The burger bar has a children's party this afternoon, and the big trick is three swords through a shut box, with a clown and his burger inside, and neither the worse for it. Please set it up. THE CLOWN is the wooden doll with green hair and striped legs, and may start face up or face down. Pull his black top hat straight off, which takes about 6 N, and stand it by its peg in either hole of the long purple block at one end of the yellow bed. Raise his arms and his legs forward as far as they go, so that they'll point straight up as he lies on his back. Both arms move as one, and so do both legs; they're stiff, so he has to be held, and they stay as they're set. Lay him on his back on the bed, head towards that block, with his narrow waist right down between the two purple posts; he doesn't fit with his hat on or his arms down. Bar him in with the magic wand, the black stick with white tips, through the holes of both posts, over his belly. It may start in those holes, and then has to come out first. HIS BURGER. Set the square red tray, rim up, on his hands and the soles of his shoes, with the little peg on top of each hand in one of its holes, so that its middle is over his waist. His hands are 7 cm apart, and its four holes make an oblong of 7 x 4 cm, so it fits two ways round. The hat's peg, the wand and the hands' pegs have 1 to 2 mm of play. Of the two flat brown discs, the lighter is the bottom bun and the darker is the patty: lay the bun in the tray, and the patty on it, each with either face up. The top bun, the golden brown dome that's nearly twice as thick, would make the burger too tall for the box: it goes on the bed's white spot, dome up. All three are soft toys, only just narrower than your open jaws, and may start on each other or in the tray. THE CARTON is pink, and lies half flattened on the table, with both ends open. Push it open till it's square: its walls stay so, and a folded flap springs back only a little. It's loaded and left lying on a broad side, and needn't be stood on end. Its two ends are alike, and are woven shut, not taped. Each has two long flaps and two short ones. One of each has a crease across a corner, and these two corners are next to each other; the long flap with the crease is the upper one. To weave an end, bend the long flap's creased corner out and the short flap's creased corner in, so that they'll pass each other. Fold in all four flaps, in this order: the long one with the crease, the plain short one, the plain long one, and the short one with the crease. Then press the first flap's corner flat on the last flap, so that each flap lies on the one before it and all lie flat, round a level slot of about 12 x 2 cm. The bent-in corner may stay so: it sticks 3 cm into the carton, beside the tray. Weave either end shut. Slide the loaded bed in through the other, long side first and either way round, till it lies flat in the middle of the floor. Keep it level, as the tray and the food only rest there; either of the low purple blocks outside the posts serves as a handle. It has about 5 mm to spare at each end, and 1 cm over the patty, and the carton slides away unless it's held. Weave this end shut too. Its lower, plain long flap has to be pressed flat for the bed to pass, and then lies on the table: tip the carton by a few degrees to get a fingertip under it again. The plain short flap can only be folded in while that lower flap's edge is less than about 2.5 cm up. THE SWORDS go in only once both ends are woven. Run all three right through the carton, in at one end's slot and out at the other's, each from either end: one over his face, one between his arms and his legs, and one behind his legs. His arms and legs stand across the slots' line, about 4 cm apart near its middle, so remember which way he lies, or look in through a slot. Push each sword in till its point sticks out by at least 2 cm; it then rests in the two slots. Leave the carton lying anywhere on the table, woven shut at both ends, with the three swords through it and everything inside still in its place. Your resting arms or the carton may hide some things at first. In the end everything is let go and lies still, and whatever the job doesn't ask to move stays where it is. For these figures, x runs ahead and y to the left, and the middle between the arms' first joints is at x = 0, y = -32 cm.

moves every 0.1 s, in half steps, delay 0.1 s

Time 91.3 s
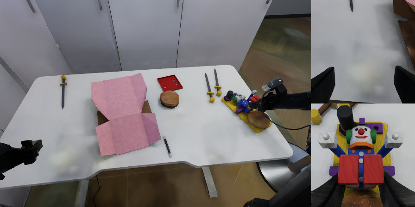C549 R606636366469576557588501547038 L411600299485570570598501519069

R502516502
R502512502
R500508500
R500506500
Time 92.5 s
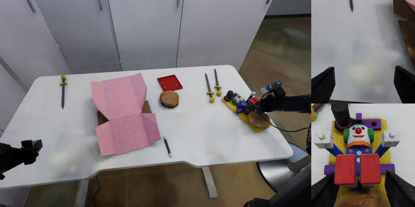C549 R607639366470575559589500545053 L411600299485570570598501519069

hold
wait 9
R505484488
R512470477
R515456469
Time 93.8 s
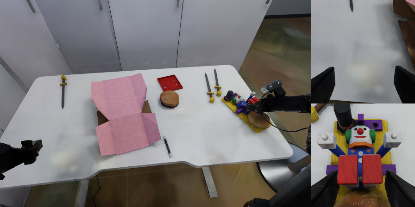C549 R607637365469575559589500546053 L411600299485570570598501519069

R513454465
R486444475496502498500
R461434485494502498500
R467452491
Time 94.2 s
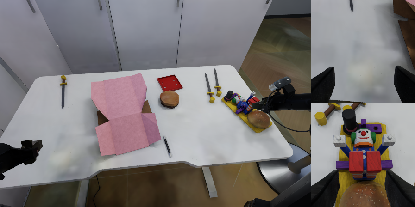C549 R606627361470575559589500545053 L411600299485570570598501519069

R480476496
R496496498
hold
hold
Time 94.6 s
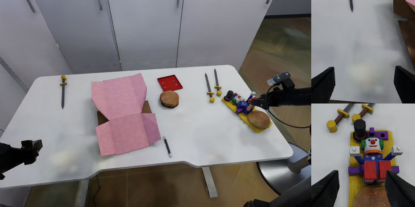C549 R602624361469575558589501546053 L411600299485570570598501519069

hold
R464464495498500496477
R424428492496502496477
R383418480490502497487
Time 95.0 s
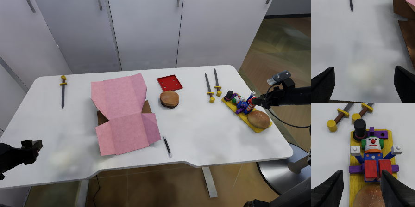C549 R599619360472577558589499545032 L411600299485570570598501519069

R362428468484504501500
R353464457476506500500
R352496449468506499500
R355524436464510497500
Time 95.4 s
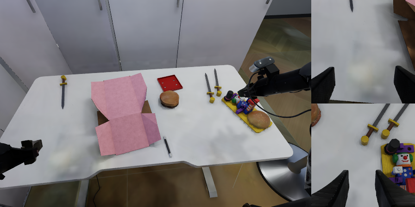C549 R574608355473582550589503545030 L411600299485570570598501519069

R360536426462512493500
R367536414469516485500
R373530409476520480500
R382518402492524477500
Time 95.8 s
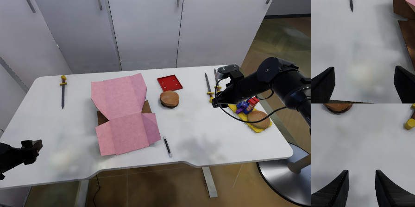C549 R551612343478591536591506540030 L411600299485570570598501519069

R390506400506528476500
R392502403525528490500
R391500408540528501500
R402546429539520511500
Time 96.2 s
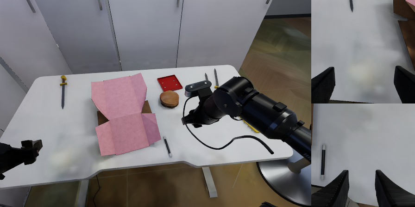C549 R529613323494590543596493527030 L411600299485570570598501519069

R410588450533512517500
R431610460521500516500
R443610459511494515500
R459588464503490510500
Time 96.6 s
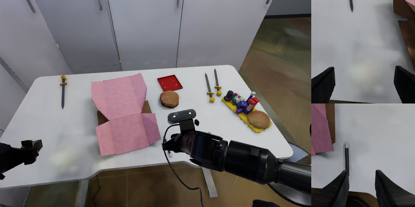C549 R518625315491583555598496521030 L411600299485570570598501519069

R469570467499490508500
R482544480498492504500
R491528489498494500500
R496516496
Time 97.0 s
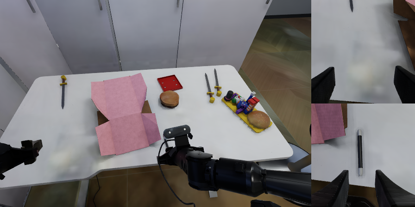C549 R514634311486582556597501523030 L411600299485570570598501519069

R498514496
R498514498
R498514498
R498512498
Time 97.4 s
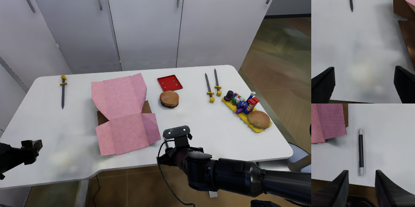C549 R514635310485582555597501524030 L411600299485570570598501519069

R498508498
R500504500
hold
hold
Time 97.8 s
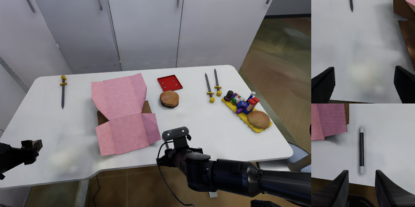C549 R514636310485582555597500525030 L411600299485570570598501519069

hold
R500524500
R500546500
R500540500
R496534504500498502500
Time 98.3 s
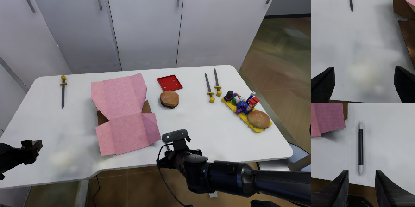C549 R514641310486582555597499526030 L411600299485570570598501519069

R496532506
R495532508
R497530512
R499518510
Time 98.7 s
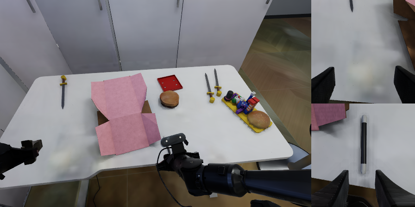C549 R513647311485582555596499528030 L411600299485570570598501519069

R499514512
R501514512
R501514512
R501514512
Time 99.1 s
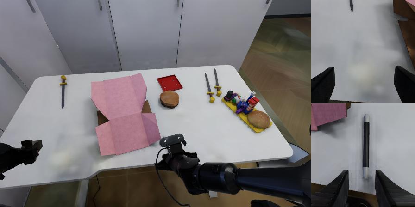C549 R512649312484582554596500529030 L411600299485570570598501519069

R501514514
R501514514
R503510510
R503506506
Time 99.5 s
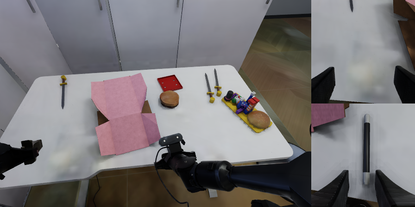C549 R512652313483582554596500529030 L411600299485570570598501519069

R504502504
R504500504
R504500504
R504500504
